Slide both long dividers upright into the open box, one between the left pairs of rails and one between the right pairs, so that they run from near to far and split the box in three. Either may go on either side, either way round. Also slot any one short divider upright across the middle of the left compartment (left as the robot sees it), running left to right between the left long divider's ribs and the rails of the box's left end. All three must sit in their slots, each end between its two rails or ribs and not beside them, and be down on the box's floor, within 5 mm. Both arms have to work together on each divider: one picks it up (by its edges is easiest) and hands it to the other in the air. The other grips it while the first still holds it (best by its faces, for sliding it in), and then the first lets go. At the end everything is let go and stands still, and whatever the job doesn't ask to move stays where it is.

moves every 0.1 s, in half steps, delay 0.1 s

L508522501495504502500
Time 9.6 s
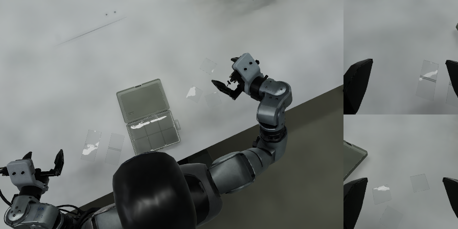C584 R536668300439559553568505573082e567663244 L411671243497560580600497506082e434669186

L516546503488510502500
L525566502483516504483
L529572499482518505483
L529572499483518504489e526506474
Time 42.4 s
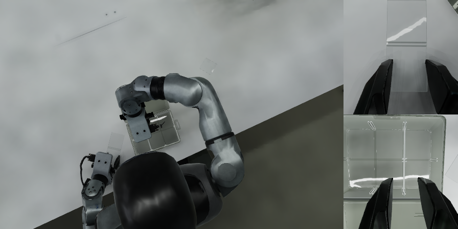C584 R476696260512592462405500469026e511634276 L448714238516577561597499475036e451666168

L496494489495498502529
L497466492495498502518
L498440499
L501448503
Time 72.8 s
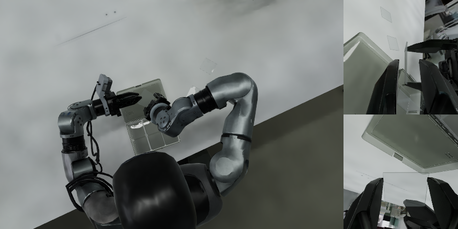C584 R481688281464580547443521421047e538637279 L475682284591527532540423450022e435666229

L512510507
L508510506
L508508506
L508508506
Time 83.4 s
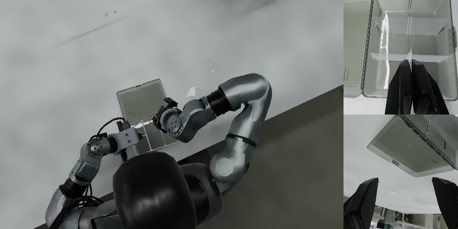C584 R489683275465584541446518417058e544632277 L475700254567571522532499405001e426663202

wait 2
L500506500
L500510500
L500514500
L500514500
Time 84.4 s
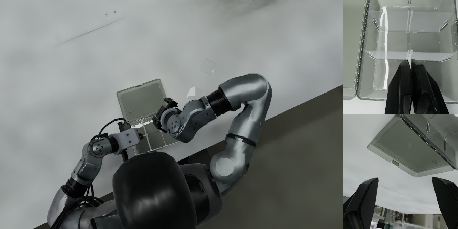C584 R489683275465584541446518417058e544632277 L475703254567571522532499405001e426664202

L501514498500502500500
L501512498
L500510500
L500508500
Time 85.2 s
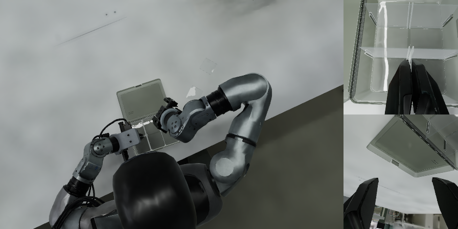C584 R489683275465584541446518417058e544632277 L475706254567571522531500405001e427665201

hold
L500500500500500500514
L500500500500500500512
L500500500500500500509
hold
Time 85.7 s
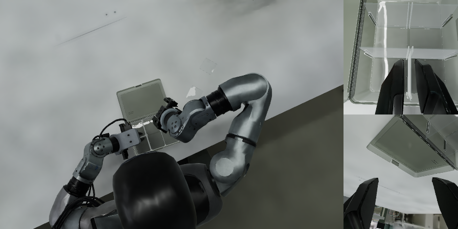C584 R489683275465584541446518417058e544632277 L475706253567571522531500405012e427665201

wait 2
L492476499
L485450495
L462418488501500498540
L447400481502500496540
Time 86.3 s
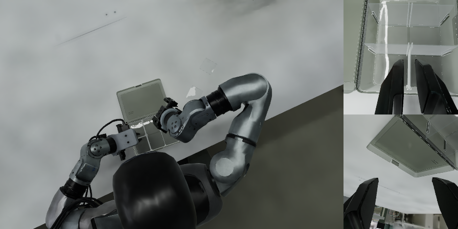C584 R489683275465584541446518417058e544632277 L472702253566572522531500405019e426662200

L461426490503500497540
L488454502506502496536
L504482506504502495524
L501492503501500498510
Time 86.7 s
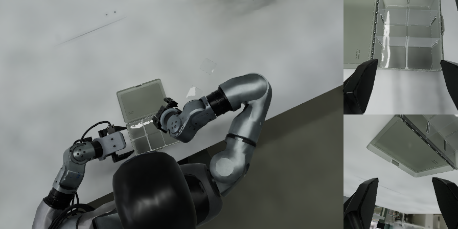C584 R489683275465584541446518417058e544632277 L466692250566572522532500405075e423654197

L501494503
L500494504
L499496502
hold
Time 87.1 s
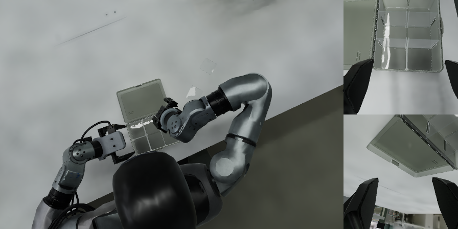C584 R489683275465584541446518417058e544632277 L467691251567571522532500405080e422654197

hold
hold
hold
hold
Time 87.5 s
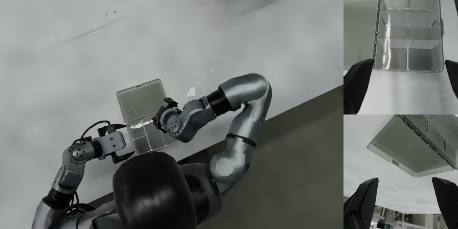C584 R489683275465584541446518417058e544632277 L466691251567571522532500405080e422654197

hold
hold
hold
hold
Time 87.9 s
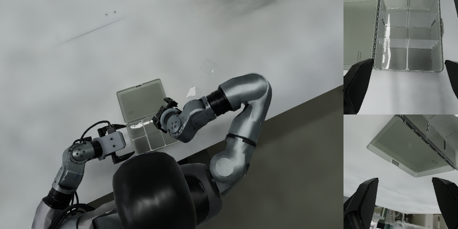C584 R489683275465584541446518417058e544632277 L466691251567571522532500405080e422654197

hold
hold
hold
hold
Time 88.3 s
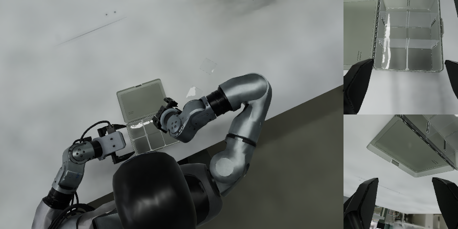C584 R489683275465584541446518417058e544632277 L466691251567571522532500405080e422654197

hold
hold
hold
hold
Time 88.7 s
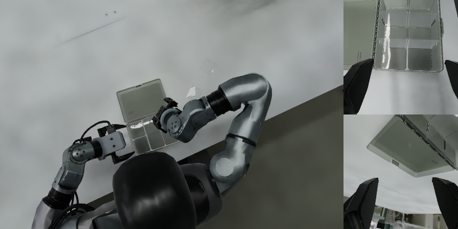C584 R489683275465584541446518417058e544632277 L466691251567571522532500405080e422654197

done
